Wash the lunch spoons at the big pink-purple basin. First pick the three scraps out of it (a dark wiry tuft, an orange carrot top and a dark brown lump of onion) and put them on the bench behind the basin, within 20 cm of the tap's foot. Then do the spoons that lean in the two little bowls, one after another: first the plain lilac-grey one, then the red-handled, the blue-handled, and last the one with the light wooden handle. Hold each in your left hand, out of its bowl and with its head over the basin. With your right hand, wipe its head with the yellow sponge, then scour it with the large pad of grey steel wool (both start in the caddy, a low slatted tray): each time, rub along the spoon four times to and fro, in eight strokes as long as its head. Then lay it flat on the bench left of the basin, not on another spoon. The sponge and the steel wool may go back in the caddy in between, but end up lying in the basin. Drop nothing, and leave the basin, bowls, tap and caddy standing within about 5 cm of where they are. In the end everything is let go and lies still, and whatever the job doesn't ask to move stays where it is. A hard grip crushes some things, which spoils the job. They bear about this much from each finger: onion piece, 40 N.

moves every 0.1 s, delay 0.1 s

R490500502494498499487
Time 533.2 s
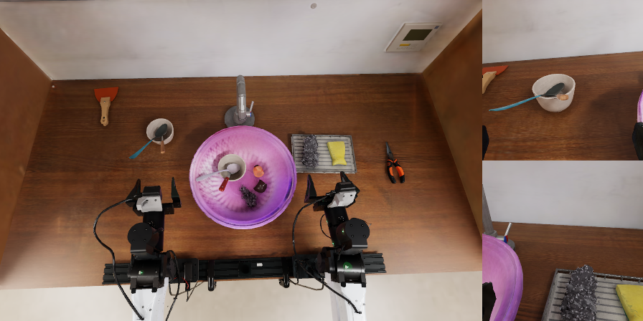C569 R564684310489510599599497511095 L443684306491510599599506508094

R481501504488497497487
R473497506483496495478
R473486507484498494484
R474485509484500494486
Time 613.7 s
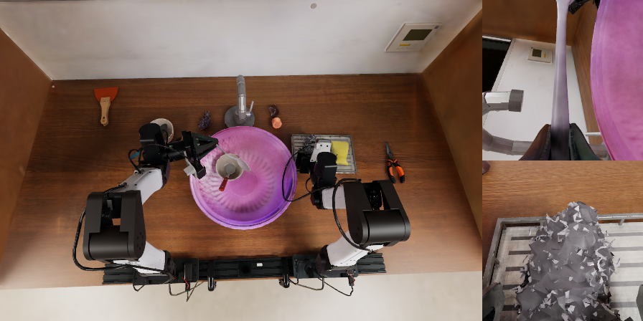C569 R567724344504557582600500495083 L486683333596509526497597476012

R500509496498500500495
R500509496498500500495
R500508496498500500495
R500504498499500500495
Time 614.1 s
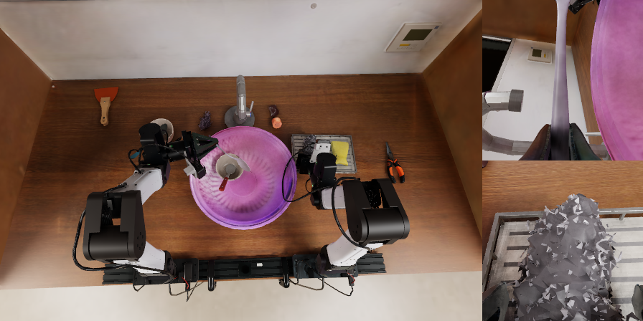C569 R567726343504558581600500495076 L486683333596509526497597476012

R500501499500500500495
R500500500500500500495
R500501500500500500495
R500501500500500500495
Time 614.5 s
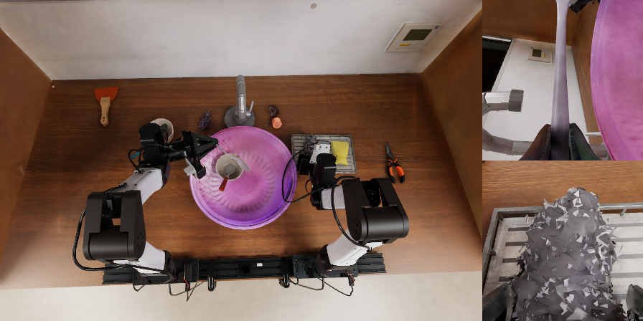C569 R567726343504558581600500495069 L486683333596509526497597476012

R500500500500500500495
R500500500500500500495
R500499500500500500495
R500500500500500500495
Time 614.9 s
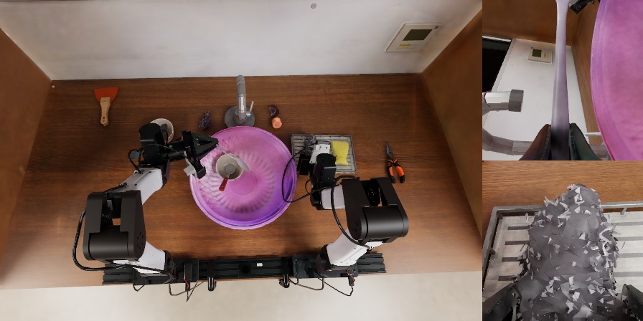C569 R567726343504558581600500495062 L486683333596509526497597476012

R500499500500500500495
R500500500500500500495
R500499500500500500495
R500500500500500500495
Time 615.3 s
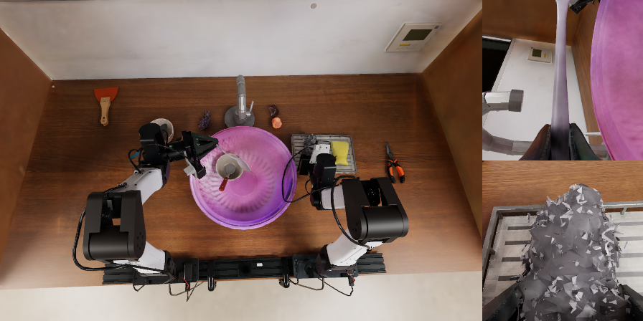C569 R567726343504558581600500495058 L486683333596509526497597476012

R500499500500500500495
R500499500500500500495
R500499500500500500508
hold
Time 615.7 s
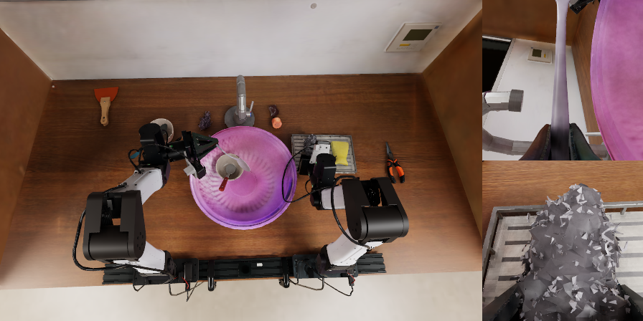C569 R567726343504558581600500495057 L486683333596509526497597476012

hold
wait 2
R500483499500499500490
R500466498
R499444495502494500490
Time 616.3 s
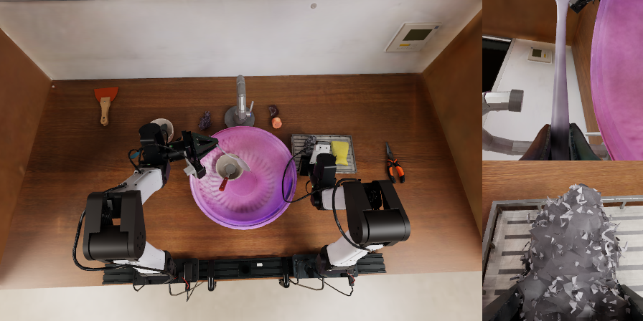C569 R568725340505563578600499495056 L486683333596509526497597476012

R498428497506490500490
R496418499509486500490
R496415501509483500490
R494417498508482500490
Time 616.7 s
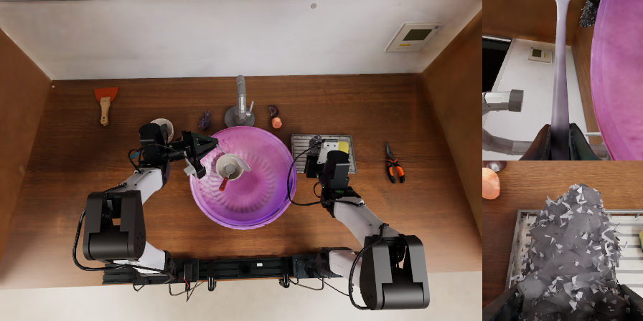C569 R568706333499565576600500502056 L486683333596509526497597476012

R492417497508480499490
R486418493509479499490
R480419489509478499490
R467428484508477500490
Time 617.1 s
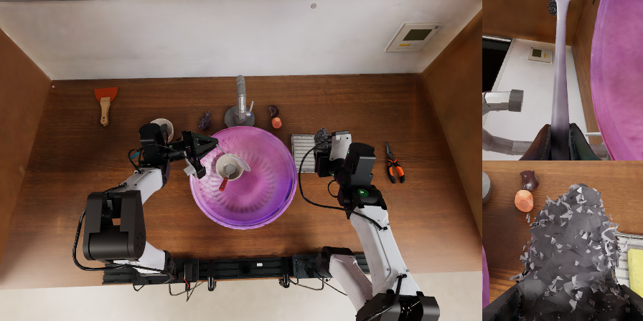C569 R566685328486566574598500518056 L486683333596509526497597476012

R458436481508477500490
R454453481507479500490
R454466482507482500490
R457475483505485501490
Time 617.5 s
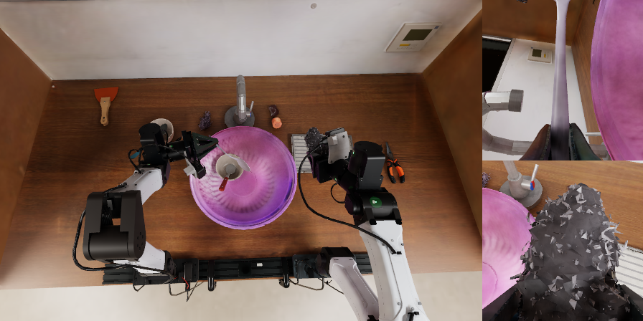C569 R553672320471564571593500538056 L486683333596509526497597476012

R460480484504488501490
R462482486504491501490
R464483486504493501490
R465484486503495501490
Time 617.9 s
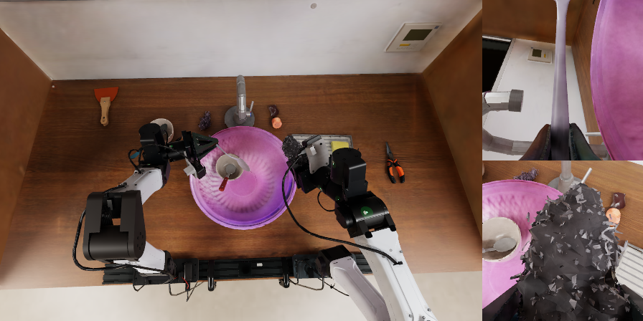C569 R536671312458564565584499554056 L486683333596509526497597476012

R466486486502496501490
R466486487502496502490
R464485496502496502490
R462485504502495502490
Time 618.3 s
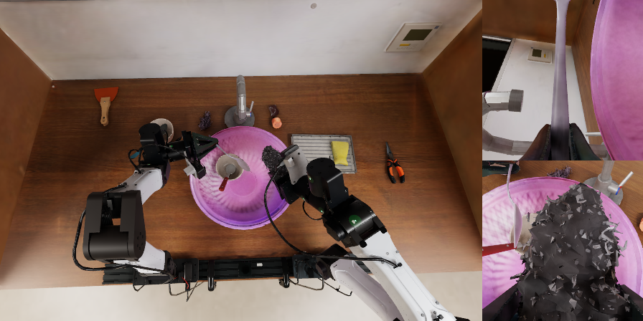C569 R525671306453564561579499562056 L486683333596509526497597476012

R461485509502495502490
R464490516503495502490
R469491520503495503490
R475495521503496502490
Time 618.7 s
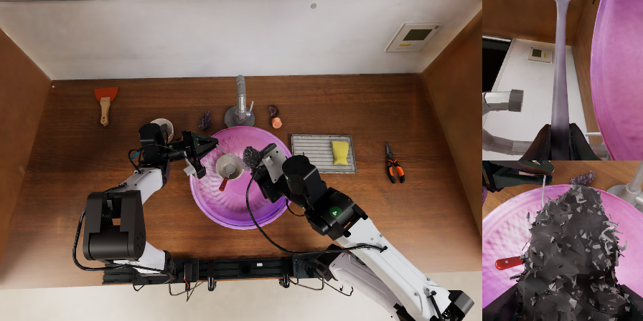C569 R514672309450565557575500566056 L486683333596509526497597476012

R480493516503495502490
R486494510503496502490
R489495506504496503490
R490498505503496503490
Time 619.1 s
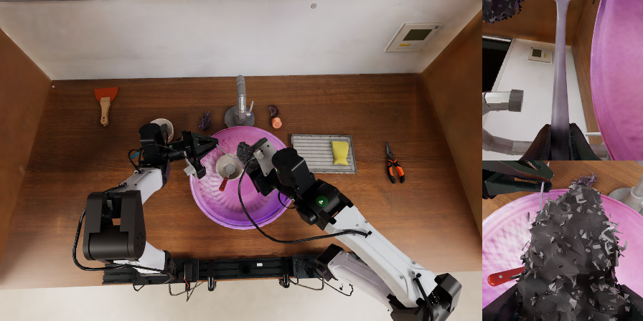C569 R511673313450564558575499566056 L486683333596509526497597476012

R492504502502496501490
R494511500500496500490
R495512500500496500490
R495512500500496500490
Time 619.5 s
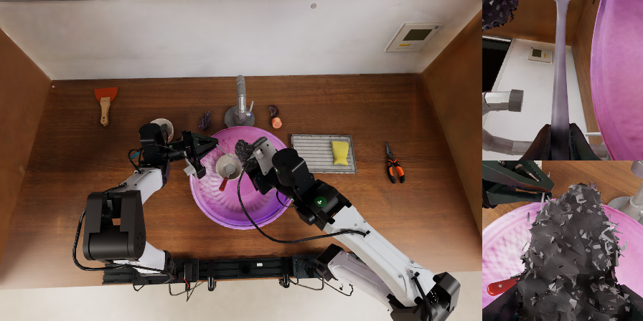C569 R510674314448563558575499566056 L486683333596509526497597476012

R494511500500496500490
R495508500500497499490
R495506500500497499490
R495505500500497499490
